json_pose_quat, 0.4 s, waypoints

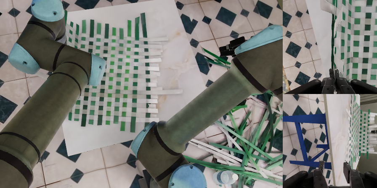R 445 -612 57, 22 84 -50, 13 48 87, 40. L 519 47 111, 2 6 -100, -28 -96 -6, 3. Camera 73 -1 981, 28 -22 -93, -29 -95 14
{"right": {"position": [0.445, -0.612, 0.057], "rotation": [0.063, 0.113, 0.857, 0.498], "gripper": 0.040}, "left": {"position": [0.519, 0.047, 0.111], "rotation": [0.030, -0.989, 0.141, -0.006], "gripper": 0.003}}

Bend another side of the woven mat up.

{"right": {"position": [0.444, -0.613, 0.057]}, "left": {"position": [0.532, 0.022, 0.081], "rotation": [-0.249, -0.959, 0.133, 0.033], "gripper": 0.000}}
